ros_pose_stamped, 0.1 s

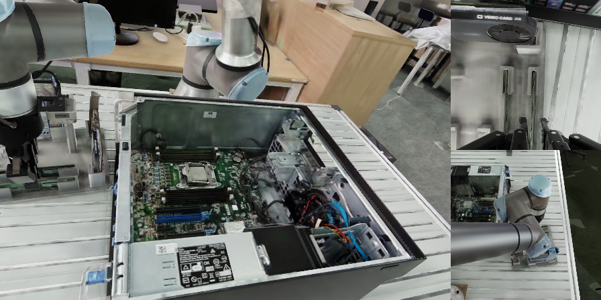R 351 -379 44, 0 0 -100, 99 13 0, 17. Camera 763 -214 491, -70 34 -63, 25 94 23
pose: {position: {x: 0.3509, y: -0.3793, z: 0.0442}, orientation: {x: -0.661, y: -0.750, z: -0.001, w: 0.000}}
gripper: {position: 0.0170}

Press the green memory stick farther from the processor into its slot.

pose: {position: {x: 0.3511, y: -0.3786, z: 0.0350}, orientation: {x: -0.660, y: -0.751, z: -0.001, w: 0.000}}
gripper: {position: 0.0154}
